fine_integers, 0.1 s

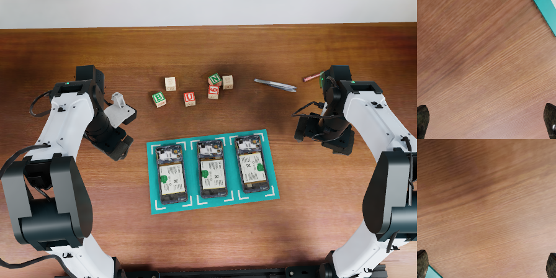R 328 -260 70, -6 -1 -100, -37 -93 3, 91. L 336 276 77, -6 0 -100, -57 -82 3, 87. Camera 37 46 907, 35 -3 -94, -3 -100 1
32826,-25954,6993,30662,-5909,-940,9052,33633,27598,7716,29783,-9383,-937,8722

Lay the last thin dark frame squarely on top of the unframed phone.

33798,-26051,8297,30794,-6036,-289,9140,33286,27602,8428,29791,-9633,-559,8774
